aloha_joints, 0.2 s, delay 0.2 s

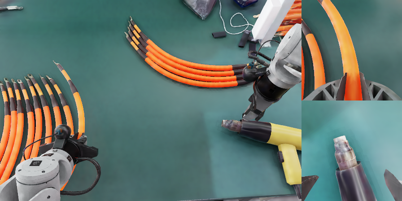R joints 19 -40 -43 -81 57 44 51, 456 -278 126, -1 16 -99, 82 -56 -11, 81. L joints 97 -28 -65 -127 -78 28 43, 412 219 96, 71 -9 -70, -12 -99 1, 17. Camera 106 30 804, 50 -3 -86, -6 -100 0
[1.693, -0.487, -1.131, -2.224, -1.356, 0.492, 0.750, 0.21, 0.334, -0.694, -0.748, -1.410, 0.993, 0.762, 0.884, 0.99]

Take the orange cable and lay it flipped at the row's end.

[1.703, -0.533, -1.057, -2.140, -1.245, 0.452, 0.695, 0.00, 0.540, -0.700, -1.001, -1.635, 0.744, 0.740, 0.824, 0.99]
